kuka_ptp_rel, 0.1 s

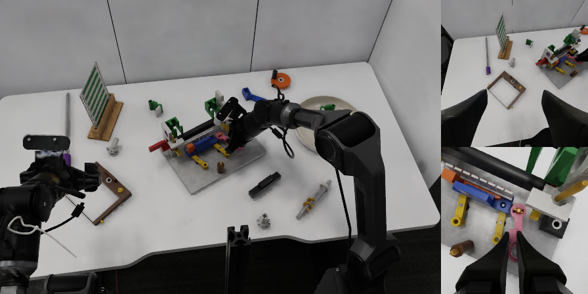R joints 29 117 -75 22 26 -43, 405 -63 60, 30 36 -88, 78 -63 1, 9. L joints -3 37 -48 -4 58 5, 197 283 295, 71 -10 -69, -13 -99 1, 73. Camera -291 43 1039, 57 -6 -82, -10 -99 0

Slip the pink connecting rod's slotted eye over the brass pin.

R: PTP_REL {A1 -0.64, A2 0.34, A3 -0.58, A4 1.40, A5 1.10, A6 -3.57}
R: GRIP(0.0)
L: GRIP(72.3)
